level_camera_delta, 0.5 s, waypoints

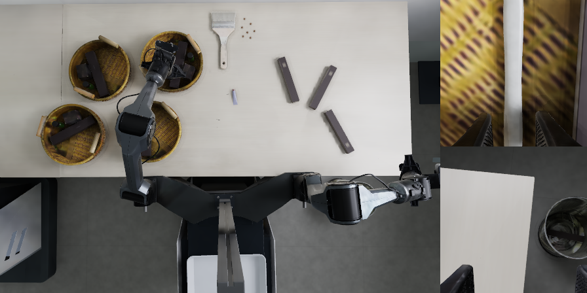R 634 985 -65, 47 88 7, 10 2 -99, 56. L -232 1117 334, -20 98 9, 96 21 -20, 24. Camera 1146, -1 100 4, 100 1 0

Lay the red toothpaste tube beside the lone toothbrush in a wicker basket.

R468470556501478495501 L508410496510499497501
